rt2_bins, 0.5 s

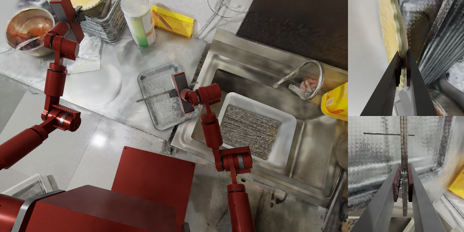R 605 -52 58, 41 26 -88, 74 46 48, 9. L 830 458 194, 87 20 -45, -44 -11 -89, 6. Base. Head 0 40. Camera 289 -110 871, 22 5 -97, 23 -97 0

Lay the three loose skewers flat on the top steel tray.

0 128 130 116 128 129 129 255 129 128 117 128 129 129 255 128 128 128 128 128
